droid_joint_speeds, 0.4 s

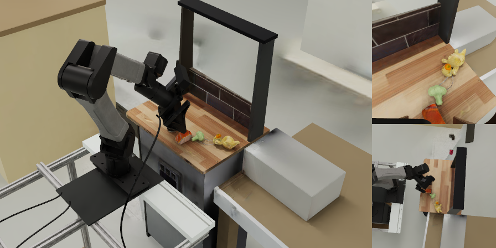R joints 23 65 27 -19 38 44, 245 15 60, 62 -41 -67, -54 -84 2, 69. Camera -484 -834 927, 52 59 -61, 75 -66 0

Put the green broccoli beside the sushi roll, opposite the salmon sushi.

[-0.27, 0.05, 0.08, -0.03, -0.13, -0.09, 0.06]
